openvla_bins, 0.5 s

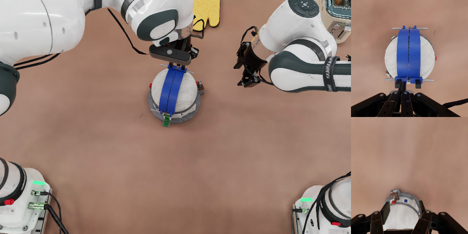R 211 -138 981, -21 32 92, 13 94 -30, 60. L 13 -187 1004, 3 38 92, -96 -26 14, 1. Camera 1090, 0 -38 -92

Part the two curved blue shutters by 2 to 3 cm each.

133 128 126 127 130 124 171 128 129 129 127 128 128 3
